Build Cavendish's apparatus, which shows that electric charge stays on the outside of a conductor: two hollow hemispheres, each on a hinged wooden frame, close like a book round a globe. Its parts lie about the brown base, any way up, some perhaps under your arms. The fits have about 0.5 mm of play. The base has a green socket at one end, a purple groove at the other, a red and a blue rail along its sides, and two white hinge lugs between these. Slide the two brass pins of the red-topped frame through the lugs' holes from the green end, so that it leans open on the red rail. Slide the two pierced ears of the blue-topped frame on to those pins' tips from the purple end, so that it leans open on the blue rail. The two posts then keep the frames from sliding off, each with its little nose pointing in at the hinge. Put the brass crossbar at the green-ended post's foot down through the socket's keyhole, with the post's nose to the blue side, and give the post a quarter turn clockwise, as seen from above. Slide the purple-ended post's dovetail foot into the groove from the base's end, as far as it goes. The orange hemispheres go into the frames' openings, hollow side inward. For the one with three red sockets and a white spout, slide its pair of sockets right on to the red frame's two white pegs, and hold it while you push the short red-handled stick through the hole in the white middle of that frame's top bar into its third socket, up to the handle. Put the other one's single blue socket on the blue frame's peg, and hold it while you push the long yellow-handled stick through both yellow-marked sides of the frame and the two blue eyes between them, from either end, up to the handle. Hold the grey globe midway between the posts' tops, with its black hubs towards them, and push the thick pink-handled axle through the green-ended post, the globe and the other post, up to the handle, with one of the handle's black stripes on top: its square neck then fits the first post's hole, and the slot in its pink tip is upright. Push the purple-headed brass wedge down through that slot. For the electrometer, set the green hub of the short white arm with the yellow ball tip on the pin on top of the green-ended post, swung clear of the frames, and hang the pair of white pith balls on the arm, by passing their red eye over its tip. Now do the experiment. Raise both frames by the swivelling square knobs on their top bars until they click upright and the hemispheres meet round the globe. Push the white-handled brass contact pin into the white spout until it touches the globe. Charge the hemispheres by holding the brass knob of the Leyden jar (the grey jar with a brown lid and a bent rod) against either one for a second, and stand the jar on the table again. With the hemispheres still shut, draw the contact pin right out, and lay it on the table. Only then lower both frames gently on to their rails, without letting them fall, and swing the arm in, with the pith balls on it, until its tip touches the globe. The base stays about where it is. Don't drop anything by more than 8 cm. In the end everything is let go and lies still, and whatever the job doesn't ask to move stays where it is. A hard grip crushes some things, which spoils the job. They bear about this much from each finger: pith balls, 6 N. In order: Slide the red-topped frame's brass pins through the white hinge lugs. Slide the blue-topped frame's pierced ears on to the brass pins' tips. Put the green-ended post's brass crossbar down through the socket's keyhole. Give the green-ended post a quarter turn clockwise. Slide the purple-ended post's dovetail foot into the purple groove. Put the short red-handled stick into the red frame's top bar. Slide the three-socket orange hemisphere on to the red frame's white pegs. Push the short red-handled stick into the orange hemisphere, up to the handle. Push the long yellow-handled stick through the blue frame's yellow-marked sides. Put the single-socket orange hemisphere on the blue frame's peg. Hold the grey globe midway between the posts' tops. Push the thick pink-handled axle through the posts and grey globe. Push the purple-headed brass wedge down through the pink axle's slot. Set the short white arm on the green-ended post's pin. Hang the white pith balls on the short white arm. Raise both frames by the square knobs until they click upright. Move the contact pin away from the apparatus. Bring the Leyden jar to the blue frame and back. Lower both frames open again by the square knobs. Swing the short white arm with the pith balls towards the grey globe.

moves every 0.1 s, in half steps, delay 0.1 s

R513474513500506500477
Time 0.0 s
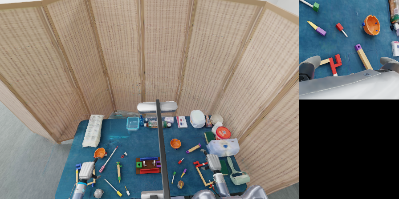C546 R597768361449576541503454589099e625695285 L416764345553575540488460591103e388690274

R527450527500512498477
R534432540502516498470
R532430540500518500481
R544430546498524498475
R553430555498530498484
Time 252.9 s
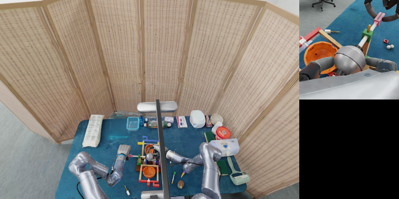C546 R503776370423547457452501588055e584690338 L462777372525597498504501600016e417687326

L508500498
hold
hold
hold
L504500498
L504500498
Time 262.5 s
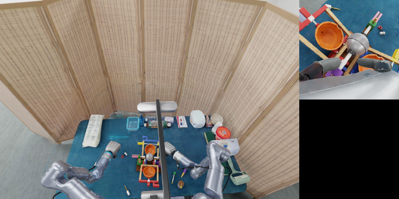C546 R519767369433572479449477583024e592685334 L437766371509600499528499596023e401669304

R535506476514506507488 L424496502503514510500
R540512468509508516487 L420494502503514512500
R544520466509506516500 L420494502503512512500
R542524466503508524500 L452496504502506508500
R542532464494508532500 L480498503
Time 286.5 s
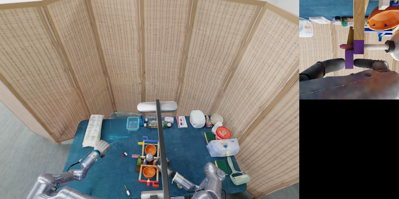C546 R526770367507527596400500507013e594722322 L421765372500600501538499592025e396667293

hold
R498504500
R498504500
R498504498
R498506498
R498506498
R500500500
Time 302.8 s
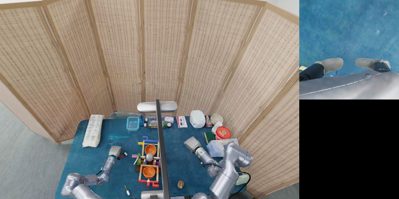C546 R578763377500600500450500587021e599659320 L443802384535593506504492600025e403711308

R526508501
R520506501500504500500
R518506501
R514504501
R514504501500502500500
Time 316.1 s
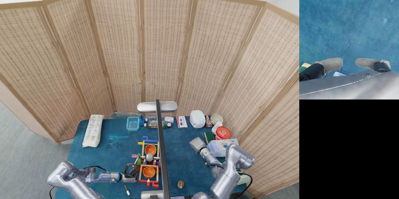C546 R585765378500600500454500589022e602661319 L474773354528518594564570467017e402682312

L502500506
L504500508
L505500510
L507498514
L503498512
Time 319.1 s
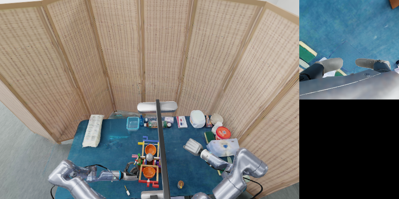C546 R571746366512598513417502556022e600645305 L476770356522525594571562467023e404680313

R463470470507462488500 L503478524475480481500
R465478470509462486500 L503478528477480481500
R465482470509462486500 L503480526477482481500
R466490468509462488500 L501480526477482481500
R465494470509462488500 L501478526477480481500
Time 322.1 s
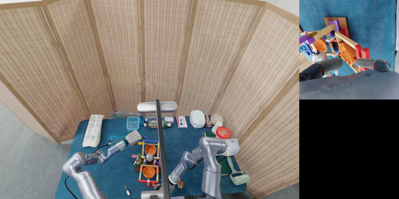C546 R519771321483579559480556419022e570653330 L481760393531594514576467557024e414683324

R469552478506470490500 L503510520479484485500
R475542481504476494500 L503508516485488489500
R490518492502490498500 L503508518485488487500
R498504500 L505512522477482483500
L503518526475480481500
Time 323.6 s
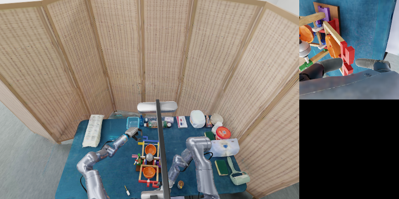C546 R515778318478578559495559419022e560658334 L484775411576564487521495598024e424697330

L499520512488490493500
L501518514485488489500
L501520514485488489500
L500514508492494498500
L500512506492496498500
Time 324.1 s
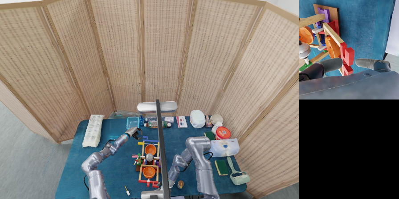C546 R515778318478578559494559419022e559658334 L485778414582556487513504599024e428701331

L502510508490494494500
L500516508490494495500
L500516508490494495500
L499514510492494496500
L498510506494496498500
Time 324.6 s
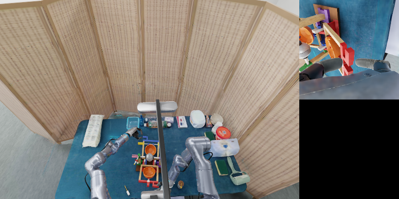C546 R515778318478578559494559419022e559658334 L485780416586549488507511599024e431703332

L498506500
L498504500
hold
hold
hold
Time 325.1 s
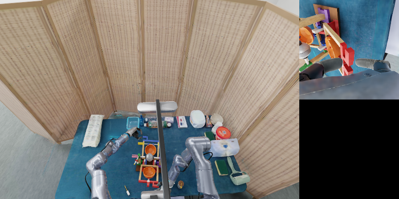C546 R515778318478578559494559419022e559659334 L485781416586549488507512599024e433704332

hold
R498508508 L510506497
R495516512 L518510497
R495518514 L522508495
R498510508 L512504499
R500508508 L510502501
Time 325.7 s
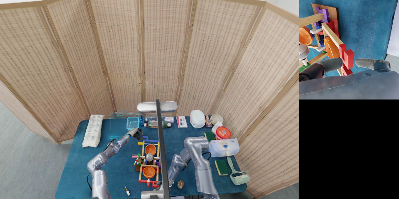C546 R514781320478578559495559419022e558661335 L488783416586550488507512599024e433705332

R500510508 L512506499
R497512510 L514506499
R498510508 L512504501
R500508508 L508502500
R500508506 L508502500
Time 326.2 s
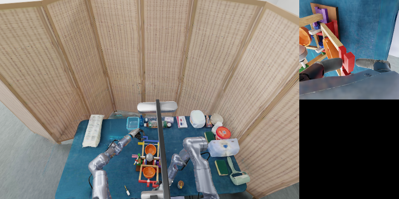C546 R514783322478578558495559419022e557663336 L490784415586550488507512599024e434706332

R500504506502500500487 L506502500502498500485
R500502502502500500487 L504500500502500500485
R500500502500500500493 L502500498498498496493
hold
hold
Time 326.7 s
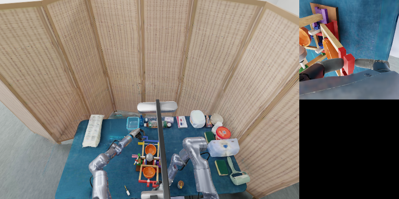C546 R514784322478578559495559419018e557663336 L491784415586550488507511599018e434706332

hold
hold
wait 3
R499480510502502500500 L498478492
R501458518504502500500 L499458484502500500500
R502440530506500500500 L498438470504500498500
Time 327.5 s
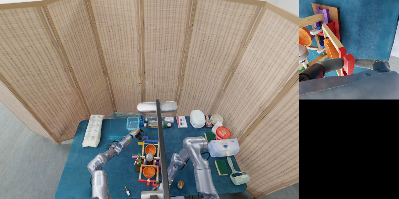C546 R514778325478577560494560420017e557658333 L491779413585551489507510599018e430700332

R502434538506498498500 L498430462
R504434548506500498500 L496430454502498496500
R503436552508500500500 L497434448504500498500
R505440558508500500500 L497440442506500500500
R503444562508498500500 L497444440
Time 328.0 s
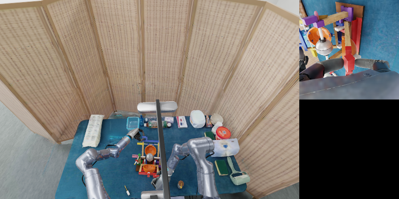C546 R515763337479574564495564424017e558648326 L490763401586550492506506600018e423684329

R505452566506498500500 L495452436504500500500
R505458566506500500500e487490489 L493458436506500498500
R506472544e484492491 L494474456
R508476540504502498500 L494480456
R508476542504500498500 L495480450504500502500
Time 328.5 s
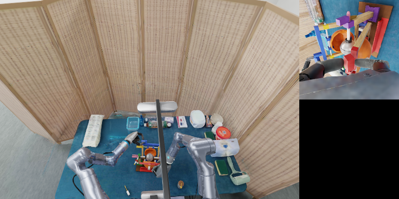C546 R516755350479571567494568427017e557645324 L489755388587549493506503600018e419675326

R502488546 L492482454
R496504538 L492488464
R496508532500500500500 L491492472504498500500
R503494526 L493492476
R509480516502500500500 L495494480
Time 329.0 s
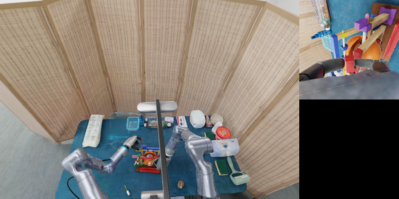C546 R516753360480570569495569428015e555648326 L489752378587550494506501600018e417673323

R512476509 L497496484
R501492510e488500499 L494496492
R491514520e477516511 L490498497
R491520520502500502500 L492496498506498500500
R501508518 L494496494
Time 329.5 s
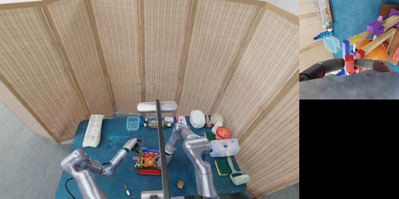C546 R516752363478569569495570428015e554649327 L488752375586550495506500600018e416673323

R511496513 L501496488
R511496511 L500498494
R508498508
R506498506
R506498506
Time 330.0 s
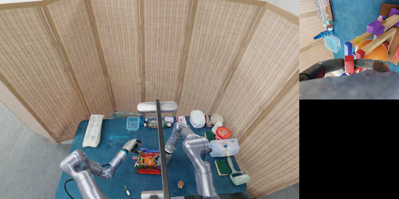C546 R517752364478569569495569428015e554650327 L489752373587549495507499600018e415674322

R506498506
R506498506
R506498506
R506498506
R504498504
R502498504
R502498504
R502498500504500498500 L498500498502500500500
R502498496506500498500 L498498492506500500500
R502500492508500498500 L499498488506498498500
R503500490506500500500 L499498488506498498500
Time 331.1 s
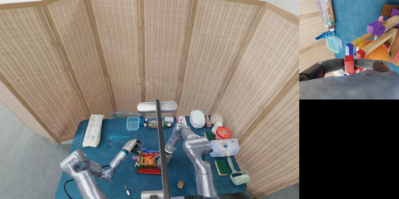C546 R517752363479567572495572431015e554648326 L489752371587550496507496600018e414675322

R502500494 L498498494
hold
hold
hold
R502498500502500498516 L498500500500500498515
R502498500502500498516 L498500500500500500515
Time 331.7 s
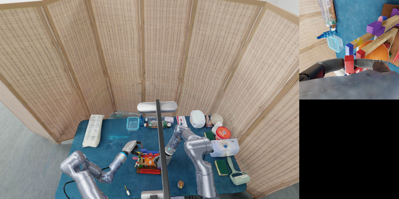C546 R518752363479566573495573432018e555647325 L488752371587550497506494600021e414677322

R500500500500500500509 L500500502500498500507
R496502494 L504500498
R496502496 L506500496
R496500496 L504500496
R496500498 L504500496
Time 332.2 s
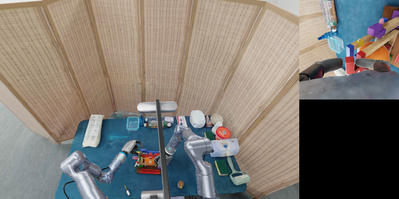C546 R518752363480566572495573432022e555646324 L488752371587550498506494600023e413677322

hold
R505486486 L478488501
R510474470500502500500 L454476502502500502500
R521478477498514504500 L434488501513500513500
R531488490495524510500 L432506495521500523500
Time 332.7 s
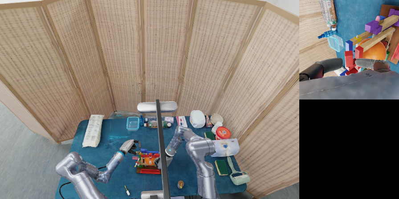C546 R520748358481566572489572431022e559643322 L480749371584554500508489599023e409675318

R538498502493532512500 L434518491525498525500
R538504508493534514500 L440518491527498525500
R537508512493536514500 L449524483525500525505
R537510512491538514500 L455524478523502527505
R537508512491538514500 L464530468521506527500
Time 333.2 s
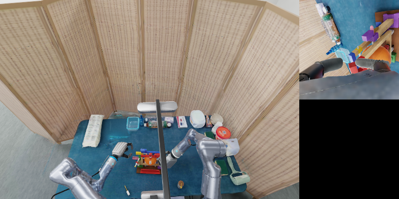C546 R527749360493569572463565434022e568643321 L468753367570570512514470594024e404681314

R537508512493536514500 L470532460519508527500
R537510512493536514500 L476536453517510529500
R535510512491536514500 L483536449514510531500
R534508510491536514500 L489538445512512531500
R534508510493536516500 L493538440511514529500
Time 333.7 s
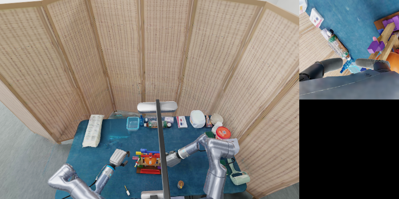C546 R536752363507574567437555445022e577645321 L463762356550585518533462586025e400691310

R536508510493536516500 L495538438511514529500
R535508512491536514500 L495540438510514531500
R533508512491536514500 L497540438510514531500
R536508510493536514500 L497540438511514529500
R536510510493536514500 L499540438509516528500
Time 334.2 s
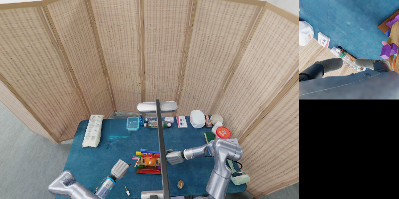C546 R546754366517580557415541468022e586648321 L462772339525594524557466575025e398702305

R536510510491536516500 L499542438508516530500
R534508510491536516500 L501546438508514530500
R534508510491536516500 L501550440506514530500
R532508510491536516500 L505554444506516530500
R534510510493534514500 L507556448506516530500
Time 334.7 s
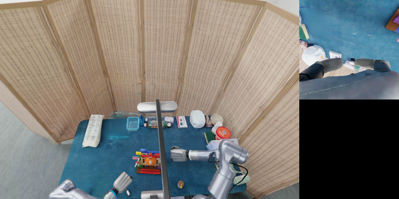C546 R554756368522586546405529492022e592651320 L462782327503595530574477564025e398712299

R518506503496520508500 L506538466501508518500
R518506503496520508500 L505542472499506518500
R524506507493526512500 L505556472503510526500
R522506505494522510500 L509548474499508520500
R518506505495522510500 L509546478499508518500
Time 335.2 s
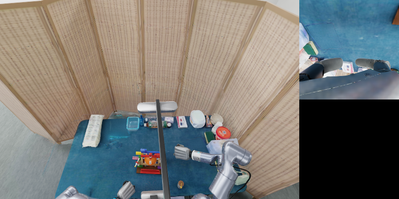C546 R560757370524590537403520512022e596654319 L464795318485593533583493556025e401722294

R522506505495526512500 L509558476501510524500
R522506505495522510500 L509552476501508522500
R522506507494524510500 L507522488500502508500
R528508509491532514500 L502504498
R534510510491536516500
